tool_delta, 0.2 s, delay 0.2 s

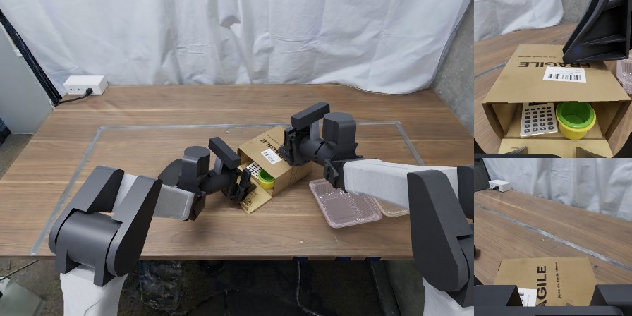R 125 541 542, -52 33 79, 83 -2 56, 26. L 17 618 496, 76 29 57, 60 0 -80, 60. Camera 638, -1 73 69, 100 1 0

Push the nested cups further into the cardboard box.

R487498500500495502499 L500499513500500499501
